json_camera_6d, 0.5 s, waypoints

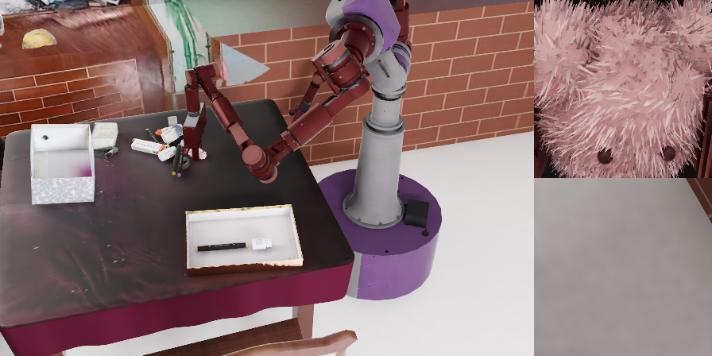R 128 -236 3127, -33 68 65, 29 -59 76, 92. L -240 -85 2292, 1 79 61, 12 -61 79, 36. Base. Head 43 48. Camera 1344, 0 -79 -61
{"right": {"position": [0.128, -0.236, 3.127], "rotation": [-0.899, -0.437, 0.004, 0.289, -0.588, 0.756], "gripper": 0.092}, "left": {"position": [-0.240, -0.085, 2.292], "rotation": [-0.993, -0.067, 0.097, 0.118, -0.607, 0.786], "gripper": 0.036}, "base": [0.000, 0.000, 0.000], "head": [0.748, 0.838]}

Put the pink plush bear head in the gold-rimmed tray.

{"right": {"position": [0.128, -0.236, 3.127], "rotation": [-0.899, -0.437, 0.002, 0.288, -0.588, 0.756], "gripper": 0.092}, "left": {"position": [-0.238, -0.103, 2.274], "rotation": [-0.992, -0.064, 0.105, 0.122, -0.600, 0.791], "gripper": 0.029}, "base": [0.000, 0.000, 0.000], "head": [0.746, 0.837]}
